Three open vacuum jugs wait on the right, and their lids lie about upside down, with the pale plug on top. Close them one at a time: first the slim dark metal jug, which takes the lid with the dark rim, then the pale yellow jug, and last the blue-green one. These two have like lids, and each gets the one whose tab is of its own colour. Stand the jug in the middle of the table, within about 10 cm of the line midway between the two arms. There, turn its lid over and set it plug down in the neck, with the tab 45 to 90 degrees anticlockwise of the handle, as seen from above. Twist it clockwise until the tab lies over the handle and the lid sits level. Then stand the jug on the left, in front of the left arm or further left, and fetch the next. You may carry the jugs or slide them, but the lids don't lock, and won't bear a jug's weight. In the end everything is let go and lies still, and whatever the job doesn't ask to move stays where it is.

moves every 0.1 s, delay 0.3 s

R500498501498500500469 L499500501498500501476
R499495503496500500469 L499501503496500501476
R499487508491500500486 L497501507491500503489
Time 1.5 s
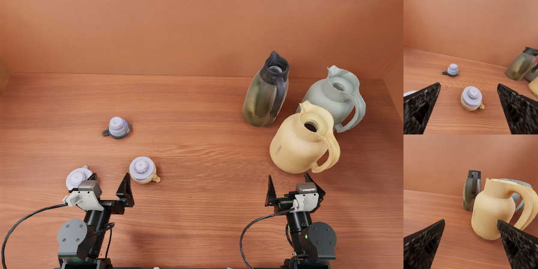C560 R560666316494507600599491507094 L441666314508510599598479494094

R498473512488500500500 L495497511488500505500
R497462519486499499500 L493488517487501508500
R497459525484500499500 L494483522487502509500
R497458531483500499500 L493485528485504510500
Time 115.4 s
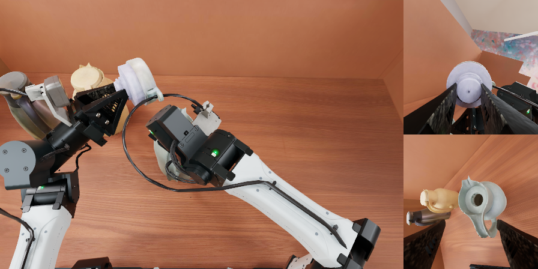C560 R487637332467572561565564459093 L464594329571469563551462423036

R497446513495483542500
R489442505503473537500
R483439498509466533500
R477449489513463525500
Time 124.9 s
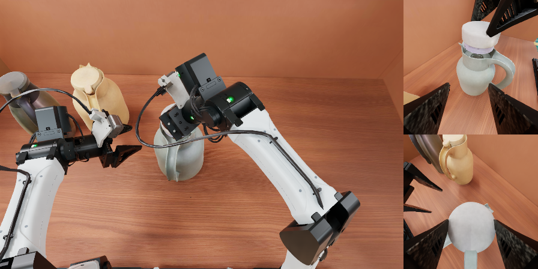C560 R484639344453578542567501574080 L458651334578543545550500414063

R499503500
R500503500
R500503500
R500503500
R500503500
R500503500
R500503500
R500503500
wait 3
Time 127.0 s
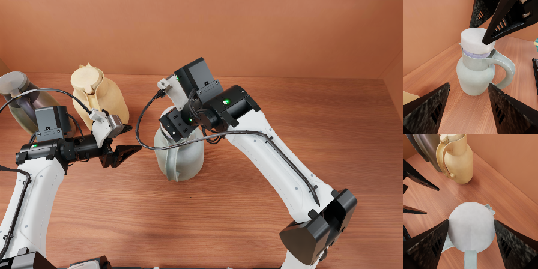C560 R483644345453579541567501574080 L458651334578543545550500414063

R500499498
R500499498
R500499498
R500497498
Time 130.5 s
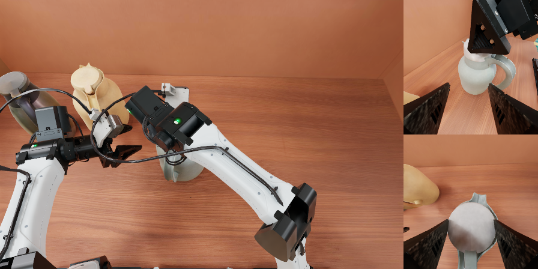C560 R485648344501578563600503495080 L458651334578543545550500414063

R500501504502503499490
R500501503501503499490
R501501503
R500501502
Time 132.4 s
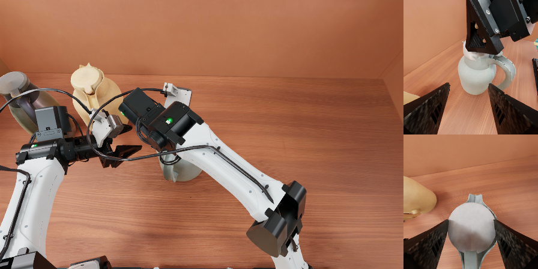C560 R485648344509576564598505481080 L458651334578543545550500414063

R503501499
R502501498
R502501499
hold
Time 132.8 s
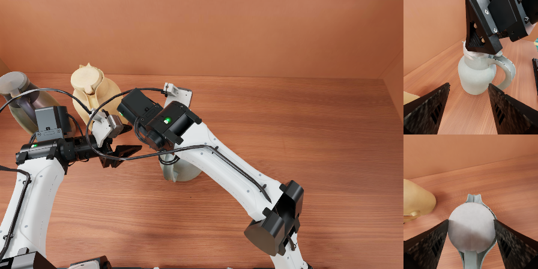C560 R485648344510576564598505479080 L458651334578543545550500414063

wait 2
R501501499500499500515
R501501499500499500515
R501501498499499499512
R500497499
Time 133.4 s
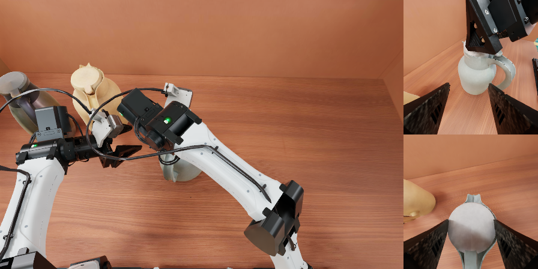C560 R486649344510576564598505479081 L458651334578543545550500414063

R500497500
R500497500
R499493499
R499489497
R500479502500501504500 L500496500499497500500
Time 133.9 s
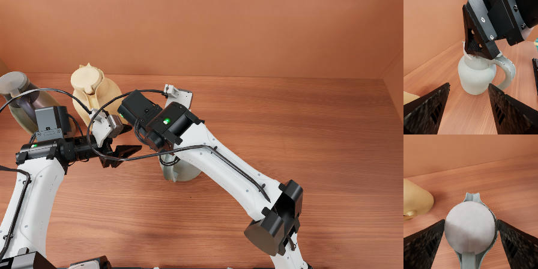C560 R486650344511576564598503479093 L458651334578543545550500414063

R501473507501502507500 L500491499498494501500
R510478520499503510500 L501483496492485500500
R523486531497505510500 L504477494487478500500
R543500540494507505500 L509479489479469499500
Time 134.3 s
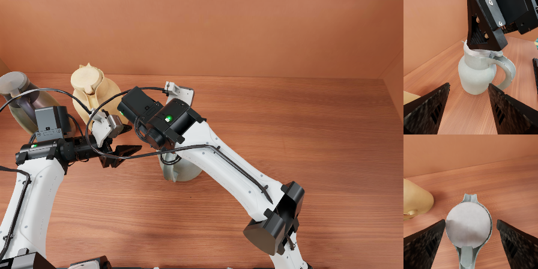C560 R487643343510576564598504479093 L458651334577543547552500415063

R553510540492507500500 L511484488473463499500
R555518533491505495500 L515494486471461502500
R553521528491504493500 L516500488473460506500
R539520518492501494500 L517505492477462512500
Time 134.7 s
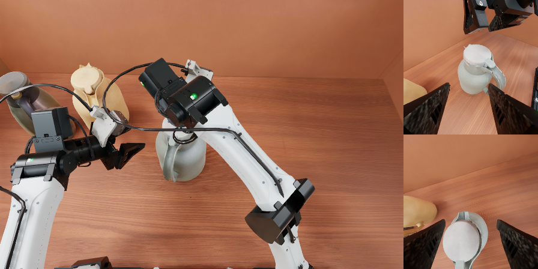C560 R501639355512578561595510470093 L463642328566552555568491427063

R527518513493500495500 L516506497481464517500
R512512507495499498500 L514506503486467520500
R503508504497499500500 L512508506490469521500
R500508503 L506505508496474517500
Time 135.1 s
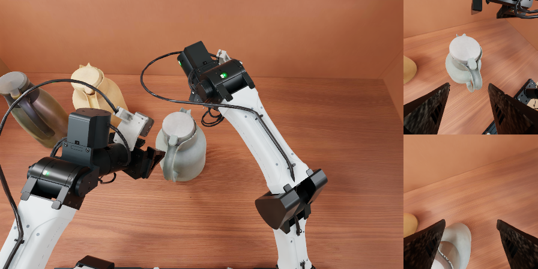C560 R517644362521581555593500464093 L475641320545573552585484450063

R499508503 L502501509501479512500
R499508503 L497499509503484507500
R499508503 L496500508503489504500
R500507503 L495501506502492503500
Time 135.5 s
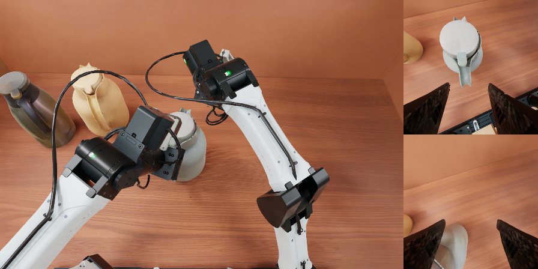C560 R518644362521581555594499465093 L482643318520585549595496468063

R501504502 L497502505501495503500
L498503504501496502500
L499503504500497502500
L499503503
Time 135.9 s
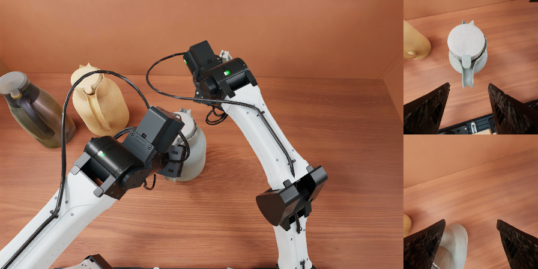C560 R518646363521582553594499465093 L481642319515584552597499474063

L500502502
hold
hold
hold
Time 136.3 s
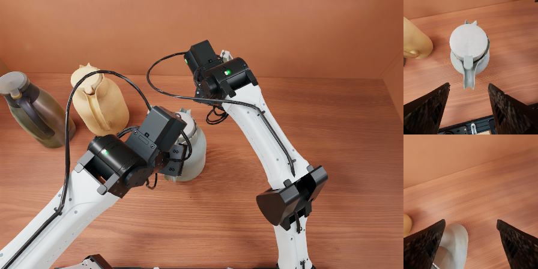C560 R517646363520582553594499465093 L481643320512584552597500477063

hold
hold
hold
R500498500
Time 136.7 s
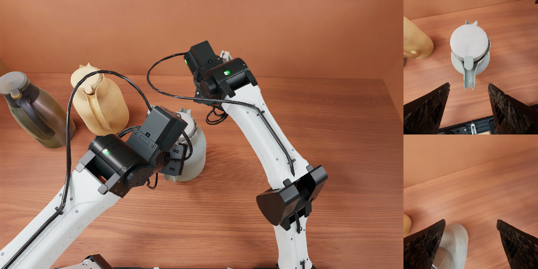C560 R517646363521582553594499465093 L481643320512584553597500477063

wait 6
R500498500
hold
hold
hold
L501504501
L501507502
L501517505
L502527508
L500539510
L500544512
L499543513497501502500
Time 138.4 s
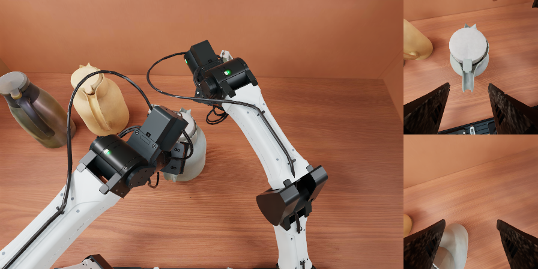C560 R517646363520582553594500465093 L482645322513583554597499477063

L498542513497501502500
L497534510497501502500
L497529507497501502500
L496522504497501502500
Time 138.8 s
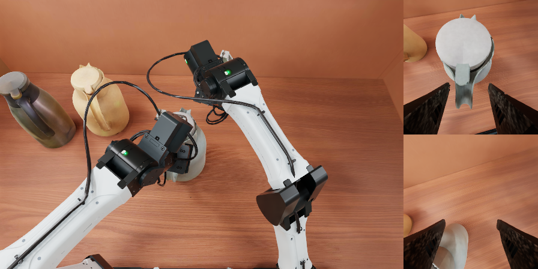C560 R517646363520582553594500465093 L484655327514582555597499477063

L496518502497501502500
L495515500497500501500
L495514499
L495513499
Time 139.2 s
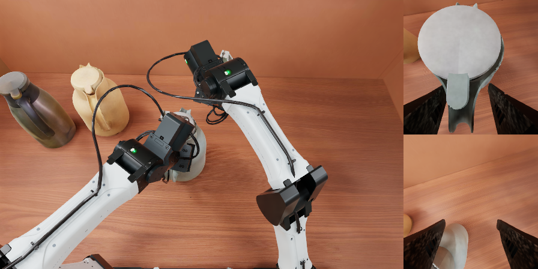C560 R517646363520582553594500465093 L485660330513583554597500476063

L495512499
L495512499
L495512499
L496510499
L498505500
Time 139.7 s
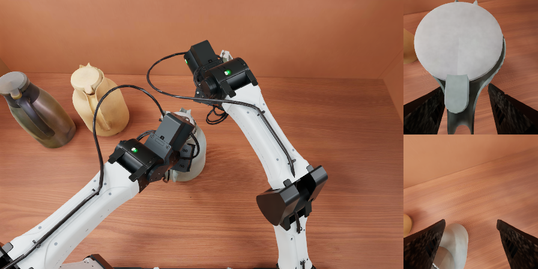C560 R517646363520582553594500465093 L484661330513583554597500477063

L499502500
hold
hold
hold
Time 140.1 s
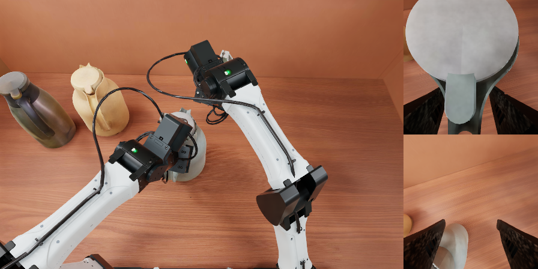C560 R517646363520582553594500465093 L483663330513584552597500477063

hold
L500500500500500500460
L500500500500500500460
L500500500500500500466
L501500500500500500474
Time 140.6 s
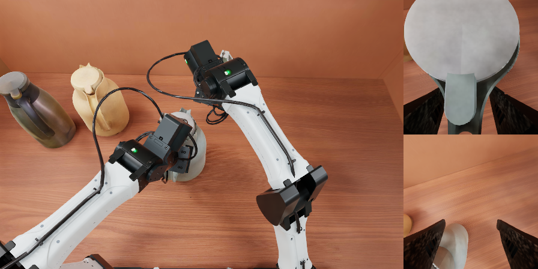C560 R517646363520582553594500465093 L483663329513584552597500476042

L501500500500500500474
L501500500500500500474
L501497500
L501494500
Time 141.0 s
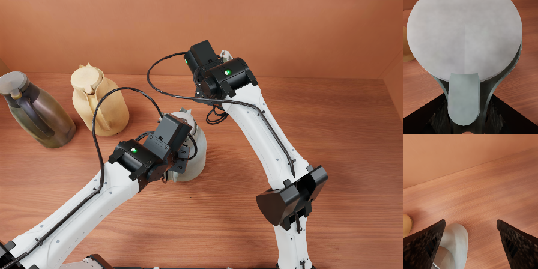C560 R517646363520582553594500465093 L483663330513584552597500477034

L501484500
L501475500
L502466502
L502457504504500499490
L503455507507500497490
L504455510510500496490
L504457512512500495490
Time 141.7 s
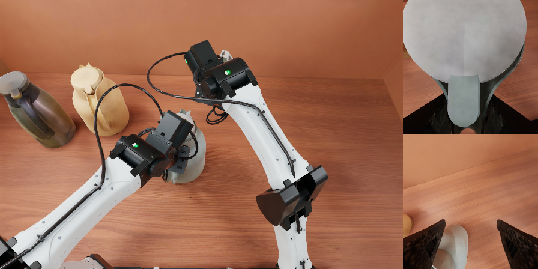C560 R518646363520582553594499465093 L482662327510589545597502476034

L504459512512500495490
L504460512512499495490
L504459512512499495490
L504460512512499495490
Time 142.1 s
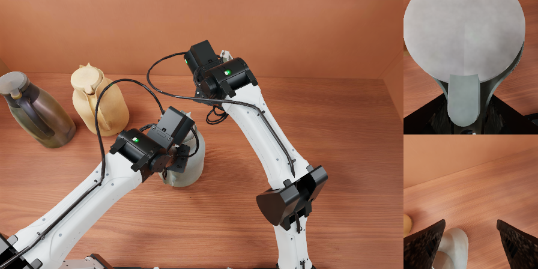C560 R518646363520582553594499465093 L482661326509590543597502475034

L503460512512499495490
L503463511512499496490
L502468510511499496490
L500475507509499497490
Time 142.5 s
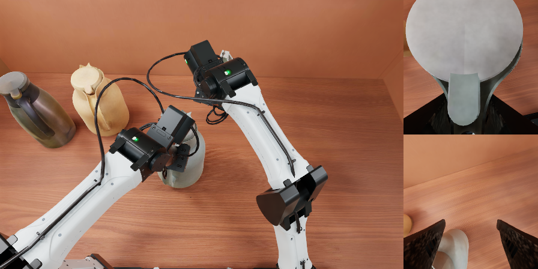C560 R518646363520582553594499465093 L483659327510589544597501475034

L498483504506499499490
L498488502504499499490
L499493501
L499497500
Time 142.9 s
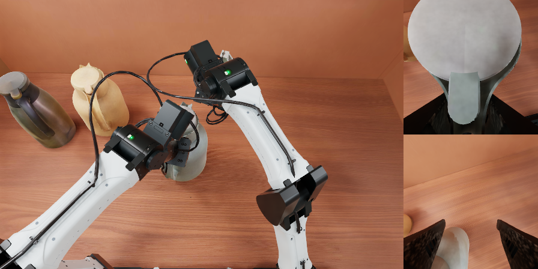C560 R518646363520582553594499465093 L484653329512586550597500476034

hold
hold
hold
L496500498
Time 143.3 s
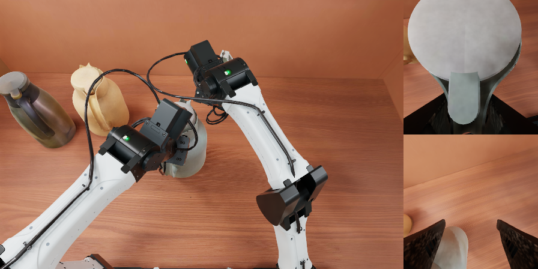C560 R518646363520582553594499465093 L483651329512585552597500476034

L490500496
L475500489500498500490
L460502482499497500490
L445509472497495501490
L439515465494495502490
L438521460492494503490
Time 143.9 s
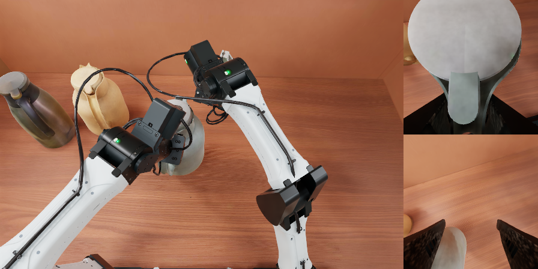C560 R518646363521582553594499465093 L477646328513582556598499479034

L441523460491493502490
L443524464492491500490
L444525467492489499490
L445527472491487498490
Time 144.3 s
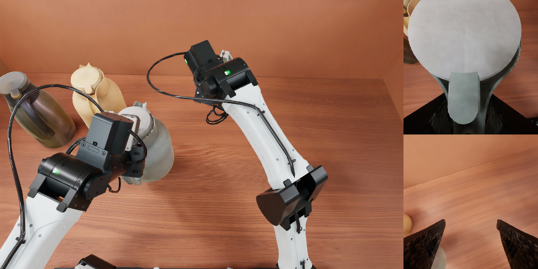C560 R518646363521582553594499465093 L453645317504581558600501492034

L447529476490485497490
L454531484491486495490
L460531489491488494490
L475534495492494493490
